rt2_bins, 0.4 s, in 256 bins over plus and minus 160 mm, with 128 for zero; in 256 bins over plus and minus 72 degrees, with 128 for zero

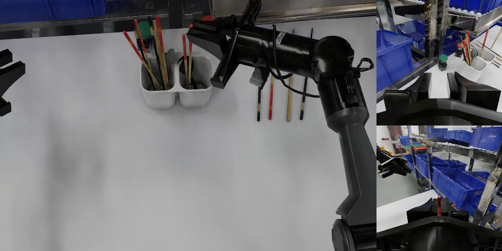R 499 -44 316, 38 88 -28, 92 -40 -1, 5. L 466 276 262, 65 -63 -44, -66 -75 9, 21. Camera 108 -30 1019, 31 0 -95, 1 -100 0

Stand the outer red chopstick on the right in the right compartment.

0 136 132 92 126 133 128 255 128 128 128 128 128 128 191
